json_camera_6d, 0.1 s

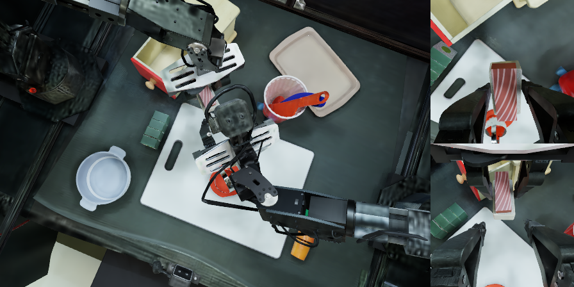R 7 -51 545, -33 -65 69, 92 -39 7, 43. L -24 -113 593, -2 14 99, 92 -38 8, 35. Camera 697, 1 -15 -99
{"right": {"position": [0.007, -0.051, 0.545], "rotation": [-0.226, -0.652, -0.724, 0.917, -0.393, 0.068], "gripper": 0.043}, "left": {"position": [-0.024, -0.113, 0.593], "rotation": [-0.388, -0.914, 0.121, 0.921, -0.381, 0.076], "gripper": 0.035}}

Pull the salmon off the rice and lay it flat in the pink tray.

{"right": {"position": [0.004, -0.054, 0.541], "rotation": [-0.220, -0.646, -0.731, 0.917, -0.392, 0.070], "gripper": 0.044}, "left": {"position": [-0.024, -0.112, 0.592], "rotation": [-0.389, -0.913, 0.124, 0.921, -0.383, 0.072], "gripper": 0.000}}
